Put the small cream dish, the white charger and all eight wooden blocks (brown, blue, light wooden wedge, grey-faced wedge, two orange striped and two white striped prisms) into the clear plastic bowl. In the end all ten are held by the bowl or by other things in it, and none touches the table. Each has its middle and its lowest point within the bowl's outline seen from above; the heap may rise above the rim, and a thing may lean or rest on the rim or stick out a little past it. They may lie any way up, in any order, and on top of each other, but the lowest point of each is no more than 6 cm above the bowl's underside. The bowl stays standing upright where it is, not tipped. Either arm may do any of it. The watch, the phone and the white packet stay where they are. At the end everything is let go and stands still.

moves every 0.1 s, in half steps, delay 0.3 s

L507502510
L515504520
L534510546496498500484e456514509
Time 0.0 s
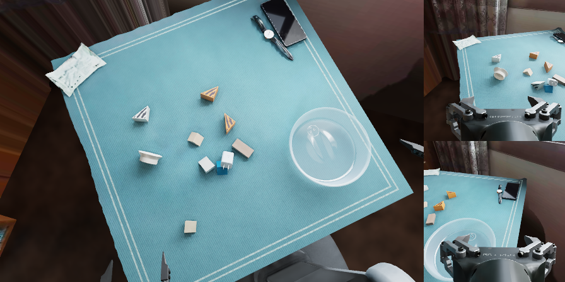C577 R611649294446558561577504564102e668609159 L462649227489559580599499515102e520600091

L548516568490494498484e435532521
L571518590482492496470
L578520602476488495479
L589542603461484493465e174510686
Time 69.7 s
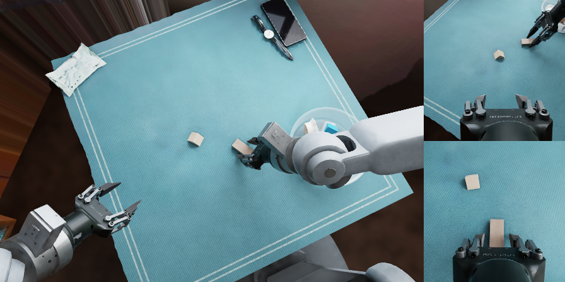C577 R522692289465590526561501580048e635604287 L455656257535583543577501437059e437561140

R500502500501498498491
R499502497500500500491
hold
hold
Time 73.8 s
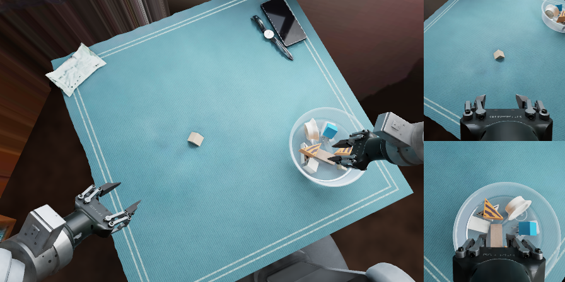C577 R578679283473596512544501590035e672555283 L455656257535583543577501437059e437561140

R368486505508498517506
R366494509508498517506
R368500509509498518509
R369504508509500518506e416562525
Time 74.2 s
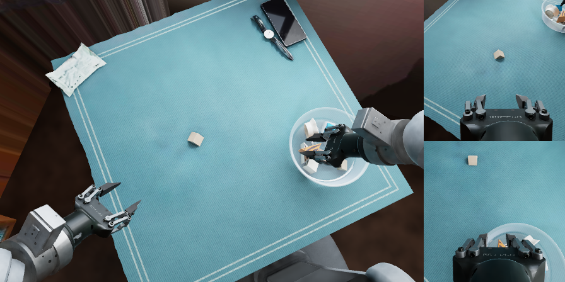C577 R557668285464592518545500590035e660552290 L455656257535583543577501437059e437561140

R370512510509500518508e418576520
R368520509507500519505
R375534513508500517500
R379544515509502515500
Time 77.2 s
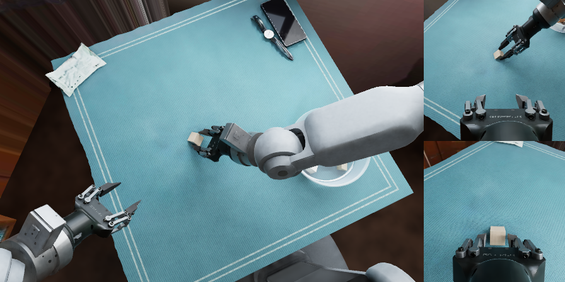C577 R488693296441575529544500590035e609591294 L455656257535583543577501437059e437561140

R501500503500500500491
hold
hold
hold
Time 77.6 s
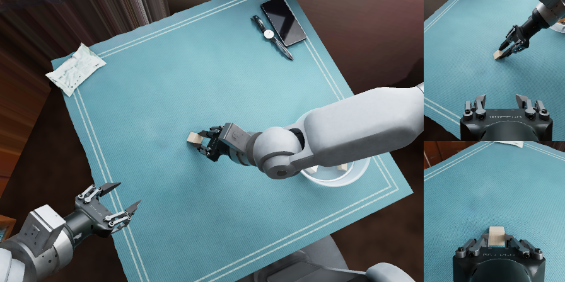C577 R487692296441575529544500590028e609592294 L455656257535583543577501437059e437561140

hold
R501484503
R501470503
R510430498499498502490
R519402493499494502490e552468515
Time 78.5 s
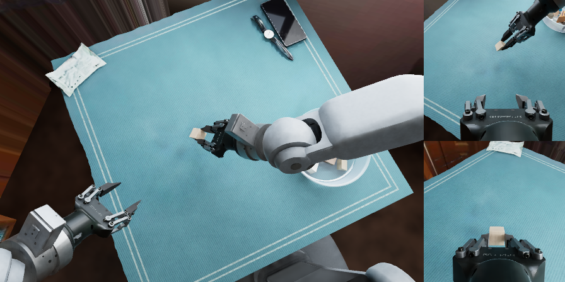C577 R490681296441576528542500591028e615587296 L455656257535583543577501437059e437561140

R638474473498472499490
R641486477498474499490
R641494477501476498490
R641498477500476500490e635472423
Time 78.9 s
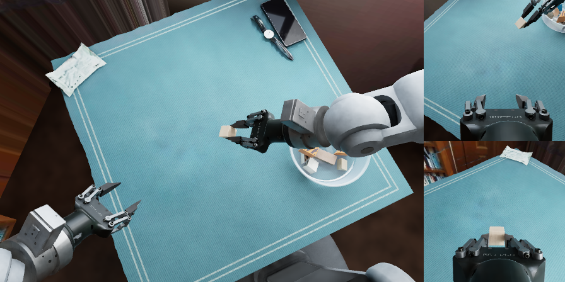C577 R513664293435575515523500597028e644573296 L455656257535583543577501437059e437561140

R639500476498476499490e629480412
R641504481498478499490
R637510480498478499490
R638518482498480499490
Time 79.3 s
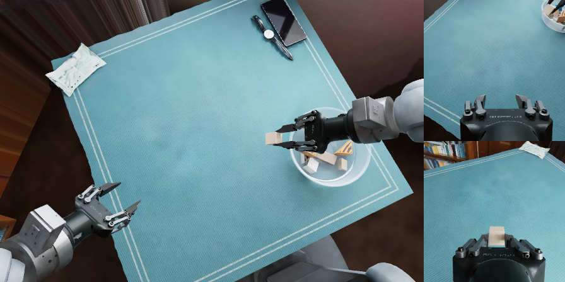C577 R541663288434575503503499600028e670565283 L455656257535583543577501437059e437561140

R620540489500488500490
R602558494500496500490
R559574492
R526584497
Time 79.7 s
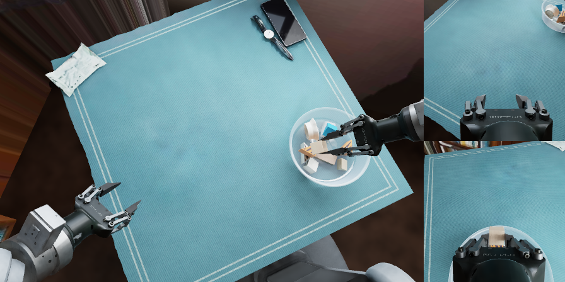C577 R565665283435575491487500599028e688561267 L455656257535583543577501437059e437561140

R503570497e478530528
R504556495e485530517
R500532500
R498518499
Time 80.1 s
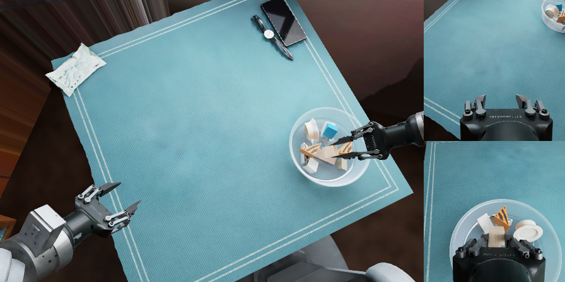C577 R578680283434575490485500599028e690563264 L455656257535583543577501437059e437561140

R497508501500500500514
R497506501500498500509
R497504501500500500506
hold
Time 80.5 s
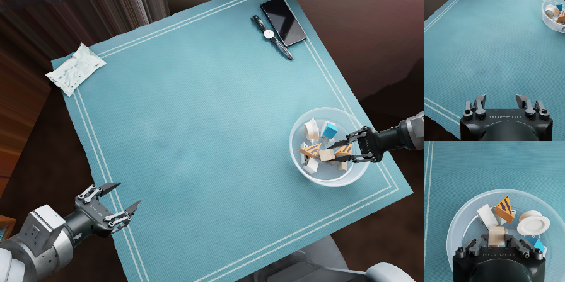C577 R579686282435575490485500599029e689567266 L455656257535583543577501437059e437561140

hold
hold
hold
R499486497
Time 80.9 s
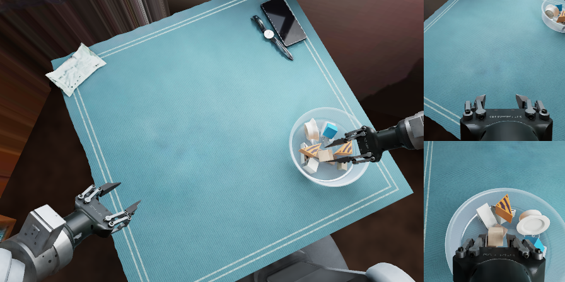C577 R579687283435575490485500599037e688567267 L455656257535583543577501437059e437561140

R499474497
R499440502
R499414502
R508388506503500503506
R519376507501498503506
R551390515501500503515
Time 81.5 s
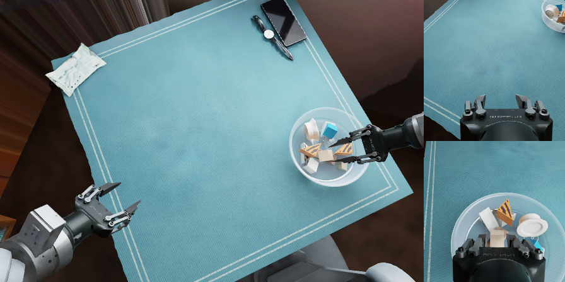C577 R580680282436576489485501599037e692564262 L455656257535583543577501437059e437561140

R572408520503500503512
R602454523504502502515
R611482527504502500509
R605508524501504498506e512478450
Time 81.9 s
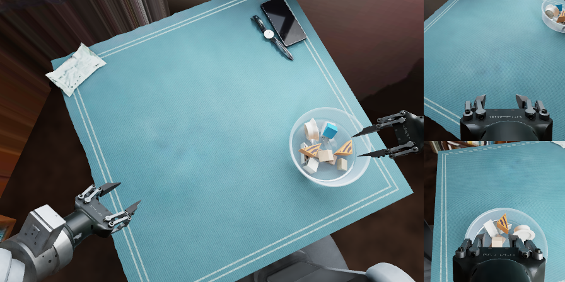C577 R587658283435575488484502599048e700560246 L455656257535583543577501437059e437561140

R584514523e505476474
R554522507
R531522505
R511512501
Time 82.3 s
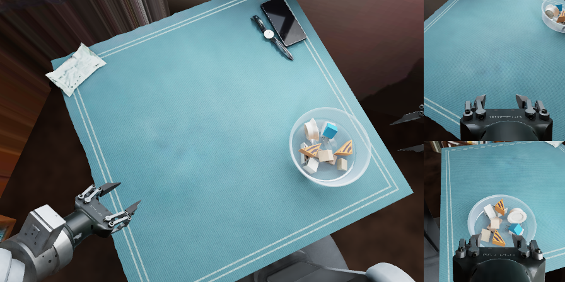C577 R605654287434575490484499599059e705559232 L455656257535583543577501437059e437561140

R506506501
hold
hold
hold
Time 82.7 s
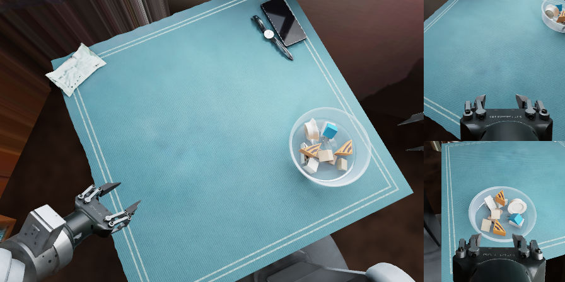C577 R612658287435575490485500599060e705557231 L455656257535583543577501437059e437561140

hold
hold
hold
hold
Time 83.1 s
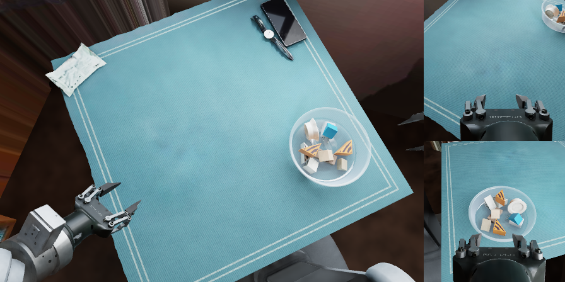C577 R612658288435575490485500599060e705557231 L455656257535583543577501437059e437561140

hold
hold
hold
hold
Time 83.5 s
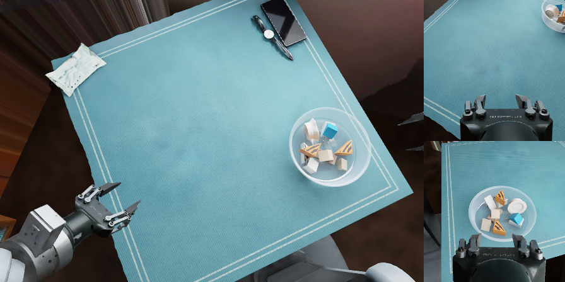C577 R612658288435575490485500599060e705557231 L455656257535583543577501437059e437561140

hold
hold
hold
hold
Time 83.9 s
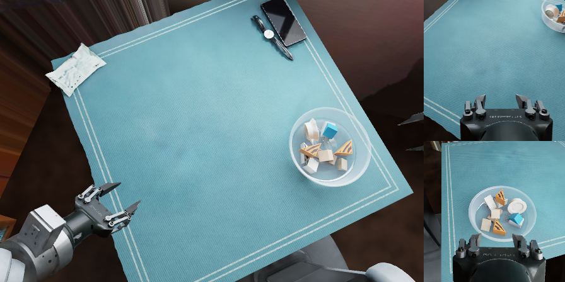C577 R612658288435575490485500599060e705557231 L455656257535583543577501437059e437561140

done
